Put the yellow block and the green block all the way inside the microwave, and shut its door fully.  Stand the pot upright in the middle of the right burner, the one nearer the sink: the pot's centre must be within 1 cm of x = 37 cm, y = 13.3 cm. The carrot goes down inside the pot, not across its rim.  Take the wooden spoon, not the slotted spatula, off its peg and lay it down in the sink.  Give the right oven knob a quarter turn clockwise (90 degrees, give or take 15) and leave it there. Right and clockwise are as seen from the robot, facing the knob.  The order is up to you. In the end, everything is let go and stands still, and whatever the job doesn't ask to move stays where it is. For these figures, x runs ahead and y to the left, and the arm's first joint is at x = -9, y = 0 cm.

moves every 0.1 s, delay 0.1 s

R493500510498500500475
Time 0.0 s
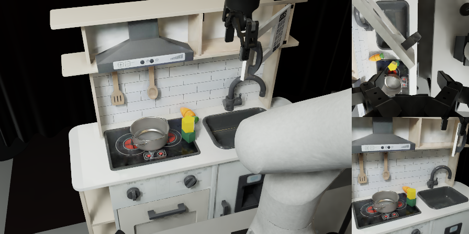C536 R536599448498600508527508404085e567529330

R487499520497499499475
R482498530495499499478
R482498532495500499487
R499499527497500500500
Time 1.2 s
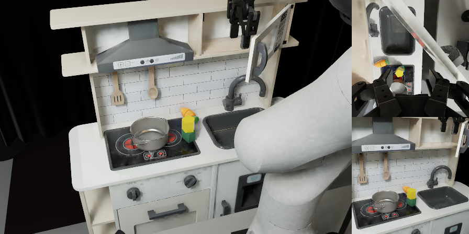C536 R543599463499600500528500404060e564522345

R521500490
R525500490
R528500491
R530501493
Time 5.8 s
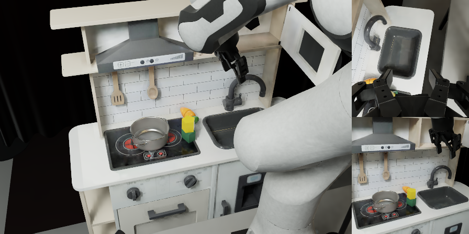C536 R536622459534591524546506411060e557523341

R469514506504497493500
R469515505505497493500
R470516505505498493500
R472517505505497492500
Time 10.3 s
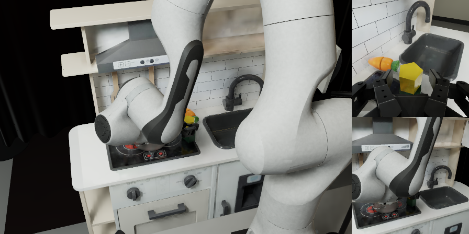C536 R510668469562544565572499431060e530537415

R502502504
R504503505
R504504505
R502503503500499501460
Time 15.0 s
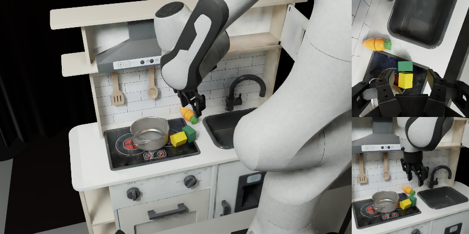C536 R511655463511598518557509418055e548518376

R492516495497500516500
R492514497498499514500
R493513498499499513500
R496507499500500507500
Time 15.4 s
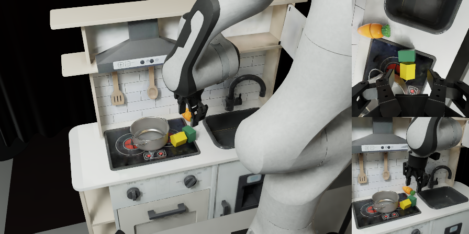C536 R508660462491598515555518418055e548519380

R496506499500500506500
R496506499500500506500
R497506500500500506500
R498507499500500505500
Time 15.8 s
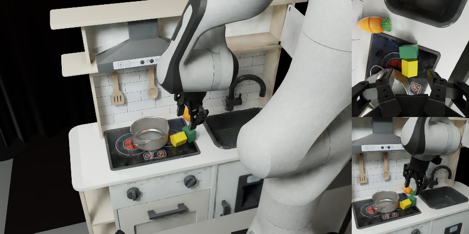C536 R507663461483597516553522418055e547519383

R497505500500500506500
R496507500500499507500
R495507500500499507500
R497504501500500504500
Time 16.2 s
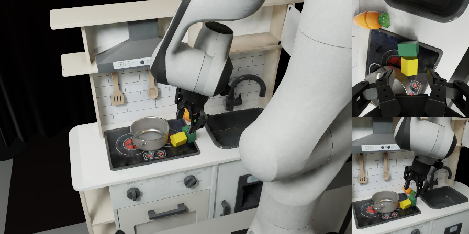C536 R506665461475596515552527419055e545520385

R498502501
hold
hold
hold
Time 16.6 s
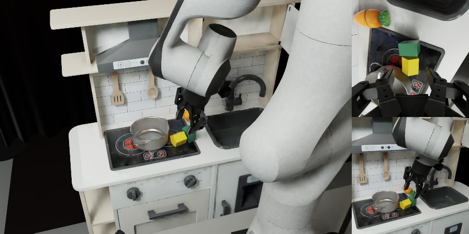C536 R506665461474595515551527419055e544521387

R498508501
R496514502500499500500
R496518503
R495515503
R496512502
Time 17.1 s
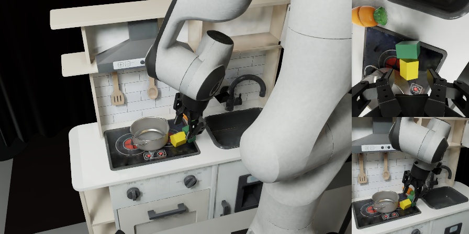C536 R504671461474595515552527419055e540523393

R497511502500499501500
R499507502
R498506502
R497506501
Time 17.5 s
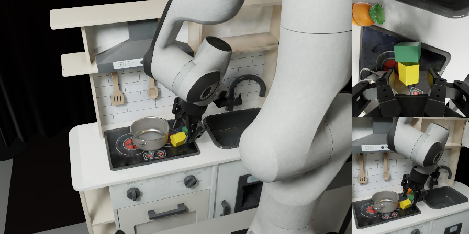C536 R504674462473595515553527419055e538525397

R497506500
R499506502
R498505502
R498507501
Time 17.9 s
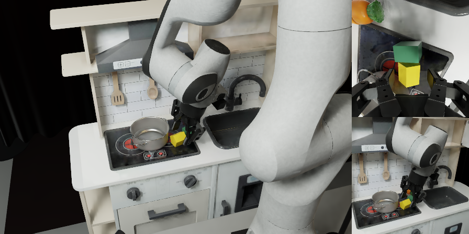C536 R503677462473595514553527419055e536526399

R498507502
R499504501
hold
hold
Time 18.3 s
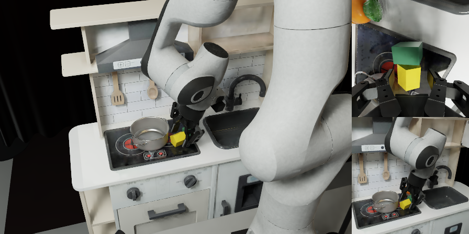C536 R502679462473595514553527419055e535527401

hold
R500501502
R500502503500500499500
R500503503
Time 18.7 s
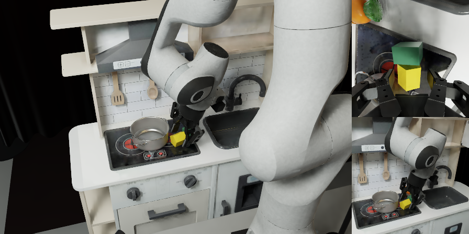C536 R502679463473595515553527420055e535528402

R499503503
R499502502500500499460
R500501501500500499460
R500501499500500500460
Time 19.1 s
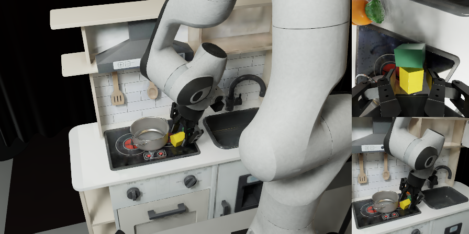C536 R502680464474595515553527420043e535528403

R500500499500500500460
R500500500500500500464
R500500500500500500464
R501500500500500500464
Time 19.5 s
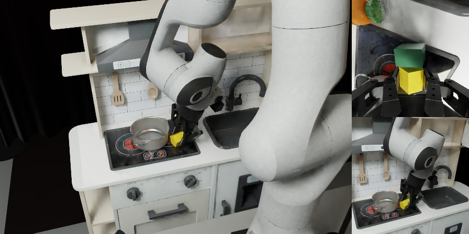C536 R502680464474595515553527420036e535528402

R501500500
R500500500
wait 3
R500486499
R501472498
R504461494494502501490
R509462491489503502490
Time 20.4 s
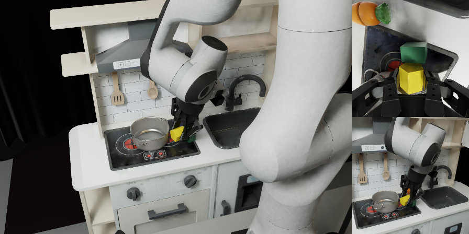C536 R502671463473595514552526419036e540524395

R516471493484504500490
R519475495483505499490
R520476497490504491490
R522471502498502485490
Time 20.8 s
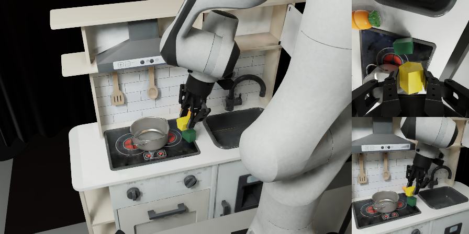C536 R509660461476597495547508412036e550519382

R519471504506500481490
R516478504509498482490
R514485507512498483490
R513485506512498483490
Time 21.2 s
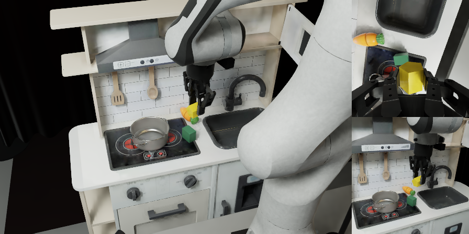C536 R515651463498600505550505414036e554518374

R514482506512498483490
R514483506512498482490
R513483508512498483490
R513483508512498483490
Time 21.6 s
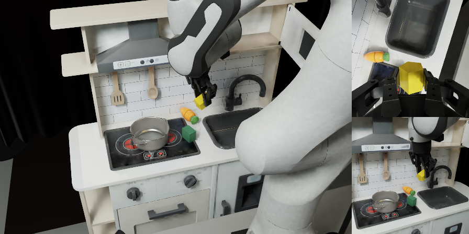C536 R520644465520596521555507417036e553518367

R512482508512498483490
R512482507513498483490
R511483507513498484490
R512482508513498484490
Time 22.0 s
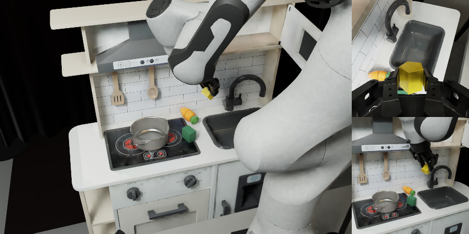C536 R525636468543581540560507421036e550518362

R512482508512498484490
R511481508512498483490
R511482508512498483490
R511482508513497484490
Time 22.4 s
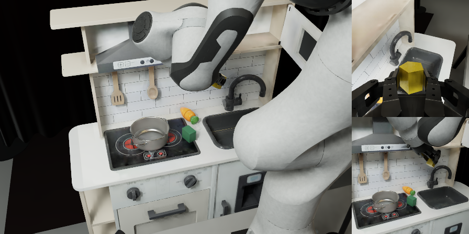C536 R530629471557564552564505423036e548519360

R511482509513497484490
R512481508512497484490
R512481510512495485490
R514480513512492486490
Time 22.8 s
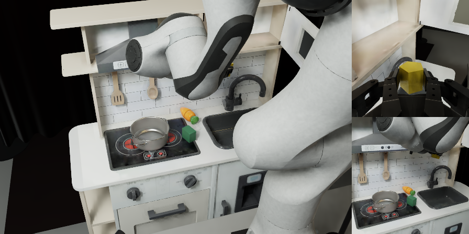C536 R535620474567536565569501428036e546519359

R519481517509487490490
R520481520506483493490
R520484521502480498490
R519488521500480500490
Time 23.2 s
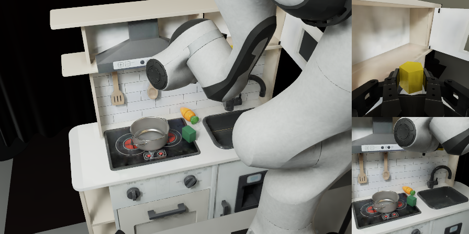C536 R542612482554522581583498445036e547520353

R517493520498480502490
R517492521498481502490
R515495522498485502490
R513495524499490501490
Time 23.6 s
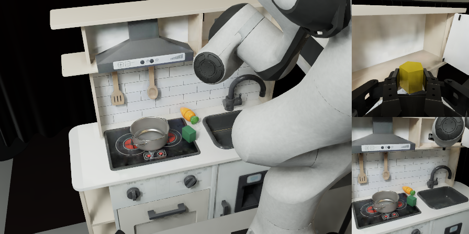C536 R549609489532526591594499467036e550520349

R508499525500494501490
R507501524500496501490
R507501521
R507500520
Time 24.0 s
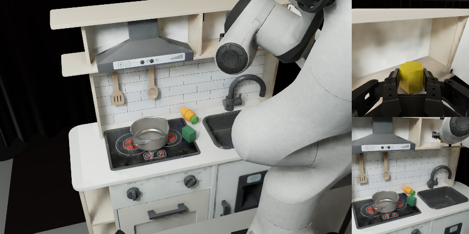C536 R553609499527527593596499473036e552519358

R506501518
R506501518
R505501516
R504500514
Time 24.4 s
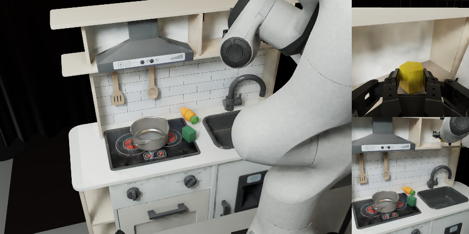C536 R555610505526527593596499473036e553518364

R502500508
R503500507
R502501507
R502501508
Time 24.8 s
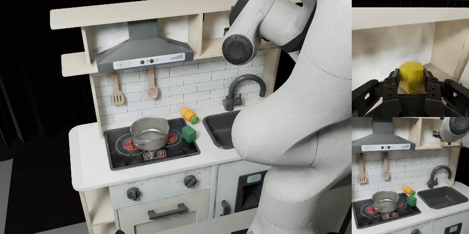C536 R556610508526527593596499473036e553518368

R502502507
R502502506
R502502504
R501504504
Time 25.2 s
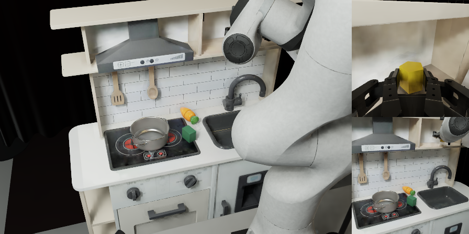C536 R557611511526527593596499473036e553518371

R500505502
R500504502
R500501502
hold
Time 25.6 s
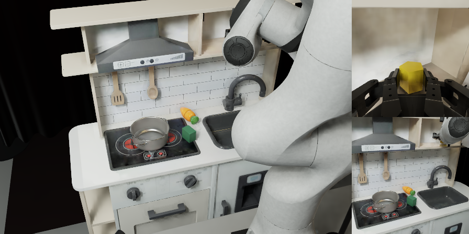C536 R558612511527527593596499473036e554518373

hold
hold
hold
R499500500500500500519
R500500500500500500519
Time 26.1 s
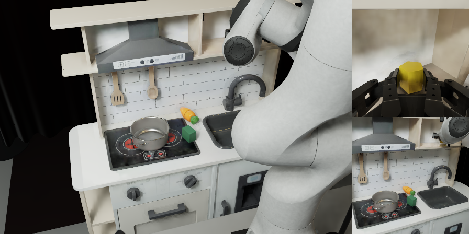C536 R557612511526527593596499473036e554518372

R496498490500500500519
R492497480500500500513
R488495468500500500505
R488494465
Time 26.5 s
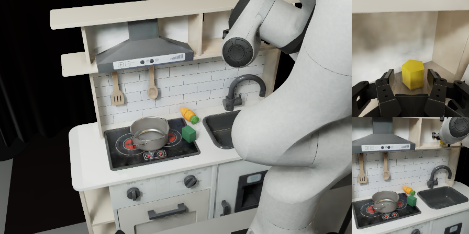C536 R555611505526527593596500474055e553518366

R489495465500502500500
R488496466500502501500
R486500467499505504490
R485502469499508507490
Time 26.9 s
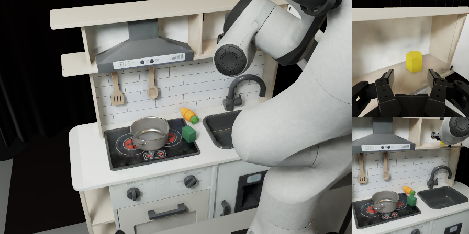C536 R550610493527528592596502471054e552519353

R485506475498512510493
R485509478498514512500
R487511480498515512500
R485511480498515511500
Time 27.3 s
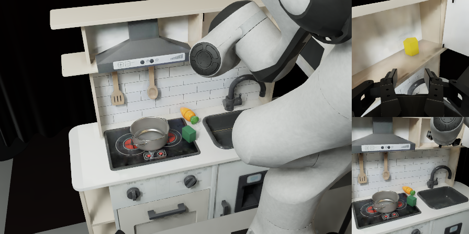C536 R543613482538536585586519453045e552522344

R486510479498515512500
R486510479498514512500
R486510480498514512500
R486510480498515512500
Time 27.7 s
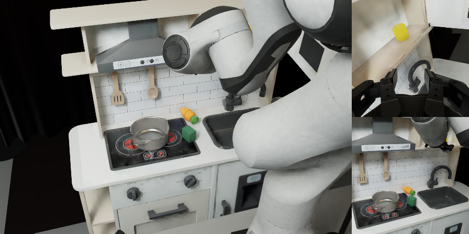C536 R538617475546545577572531438045e552522343

R485511481498515512500
R486513483498514513500
R487515485497514513500
R488515488497514513500
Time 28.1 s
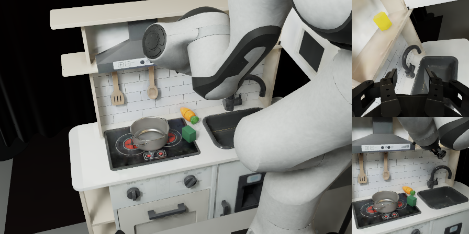C536 R531623468551558564548542423045e552521346

R489516491498515512500
R490518493498514512500
R492519496498514512500
R492519499498514513500
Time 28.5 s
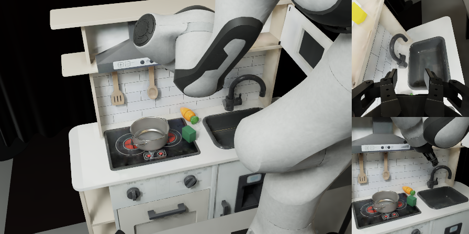C536 R527629465551568553526547415045e551520352

R493519500497514513500
R492520500497514514500
R492519499498514513500
R492519499498514513500
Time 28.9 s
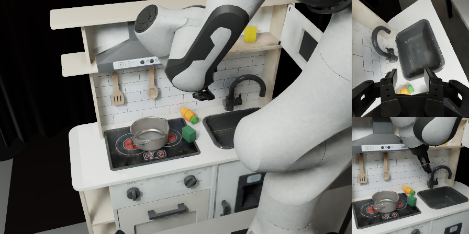C536 R524638465545580539495546412045e549518362

R493519499498514513500
R493518500498513513500
R493518499498513513500
R492519499497514514500
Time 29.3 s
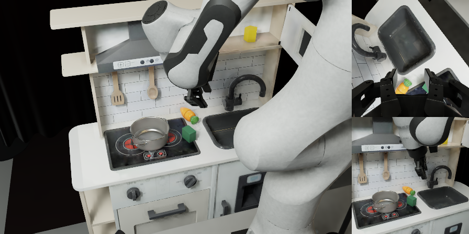C536 R521644465537588530471542414045e549518368

R492518500497514514500
R492518500498513513500
R492519499498513513500
R492519498498514514500
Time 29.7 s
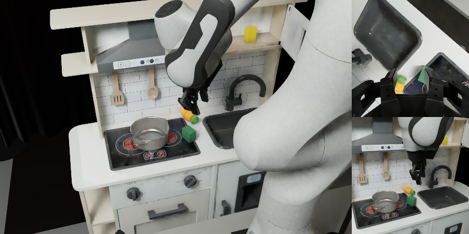C536 R517653465523595520444530422045e548518376

R493518499498513513500
R493517499498512512500
R492517498498511511500
R493515499499510510500
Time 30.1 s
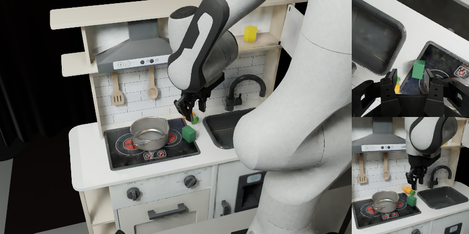C536 R515659465510598515428518433045e548519382

R496509498499505506500
R497507498499505505500
R497506499499506505500
R497508499499504505500
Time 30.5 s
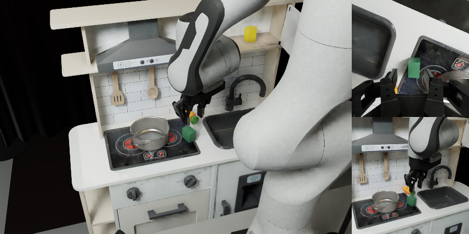C536 R513663465502599514419509442045e548520386

R497508498499503505500
R497506499500504505500
R497505499500503504500
R498506498499503503500
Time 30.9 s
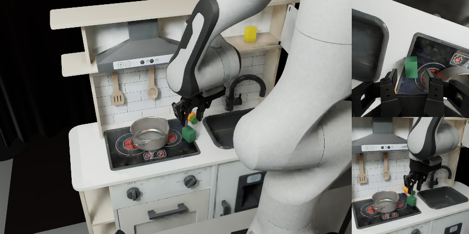C536 R511666465496599513416504446045e547521389

R498506499499504503500
R498504499499502502500
R498501499
hold
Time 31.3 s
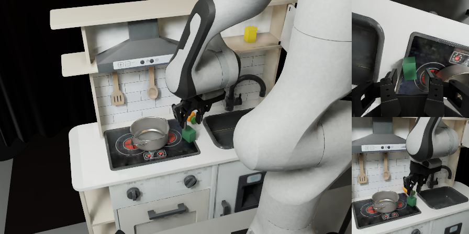C536 R511668465494599512414501448045e547521391

hold
hold
hold
hold
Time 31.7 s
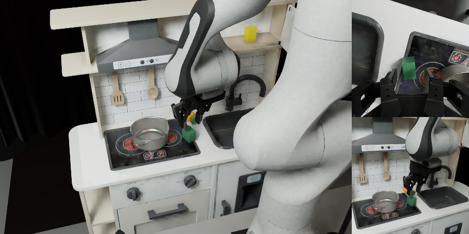C536 R511667465494599512414501448045e547521391

hold
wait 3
R500507502500496500500
R500514503500493500500
R500519506501493501500
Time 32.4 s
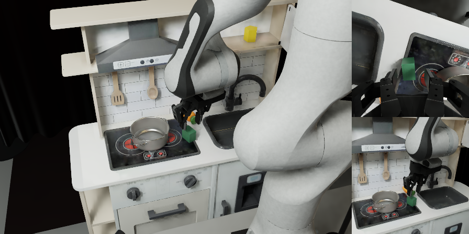C536 R511670465493599511417501444045e547522393

R500518507501494500500
R500514506500495500500
R498513504
R499508503
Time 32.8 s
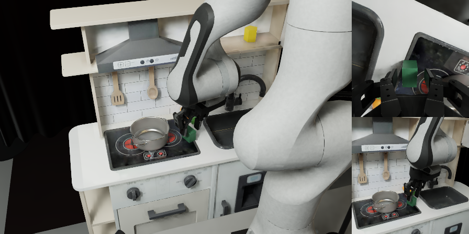C536 R510676466492599511421501438045e546525400

R500508502
R499506502501499500500
R499507502
R499507503
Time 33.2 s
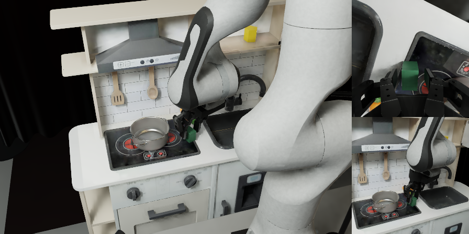C536 R510678467492599511422501438045e545526403

R500507503
R499505502
R499506501
R499506502
